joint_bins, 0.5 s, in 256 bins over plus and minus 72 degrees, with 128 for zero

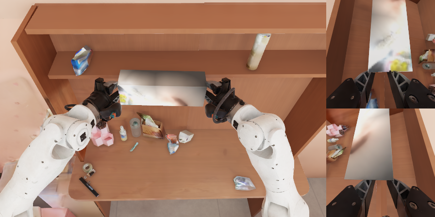R joints -7 -46 60 -95 -16 17 68, 565 -161 590, 86 45 -23, 26 -1 97, 26. L joints -21 -37 -21 -96 -7 26 -51, 565 141 590, 87 -40 -27, -30 1 -95, 27. Camera -1 -2 1178, 63 -1 -78, -1 -100 1

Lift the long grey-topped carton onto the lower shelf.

147 119 124 147 126 123 135 82 118 117 125 147 131 123 116 82
